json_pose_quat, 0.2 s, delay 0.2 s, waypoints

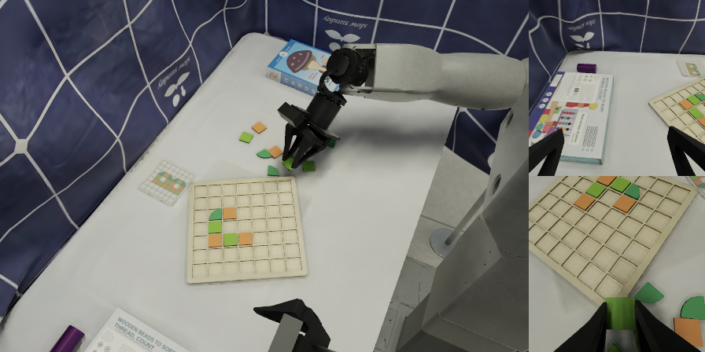R 450 -50 54, 24 68 -70, 90 -42 -10, 24. L 352 339 175, 93 1 -37, 2 -100 1, 89. Camera 274 453 757, 24 -52 -82, -90 -43 0
{"right": {"position": [0.450, -0.050, 0.054], "rotation": [0.248, -0.786, -0.480, -0.302], "gripper": 0.024}, "left": {"position": [0.352, 0.339, 0.175], "rotation": [0.001, -0.828, -0.010, -0.561], "gripper": 0.089}}

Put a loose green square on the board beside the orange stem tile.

{"right": {"position": [0.464, 0.029, 0.061], "rotation": [0.302, -0.656, -0.647, -0.245], "gripper": 0.018}, "left": {"position": [0.351, 0.339, 0.177], "rotation": [-0.002, -0.825, -0.009, -0.566]}}
